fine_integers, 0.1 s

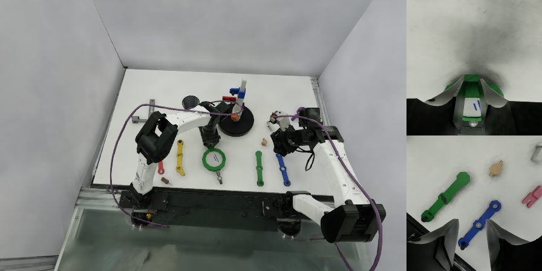R 224 -249 153, 36 37 -85, 72 -70 0, 38. L 265 35 40, 9 2 -100, 31 -95 1, 18. Camera -159 42 930, 47 3 -88, 6 -100 0
22358,-24924,15289,-26133,-11080,-7351,3849,26501,3456,4038,-30975,-4916,-1514,1766

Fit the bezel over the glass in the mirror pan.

22347,-24924,15292,-26130,-11078,-7341,3942,25957,4057,2460,-30963,-4478,-1115,0
